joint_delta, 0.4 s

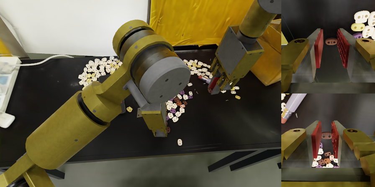R joints -37 108 -144 59 35 -105 -41, 509 -117 72, -2 -1 -100, -99 -14 2, 14. L joints -118 -106 143 -92 -24 108 -148, 402 51 27, -2 -24 -97, 99 -12 1, 19. Camera 207 141 559, 51 -5 -86, -5 -100 2

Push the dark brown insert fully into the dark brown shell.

R500500500500500500500498 L493511503504482489493502
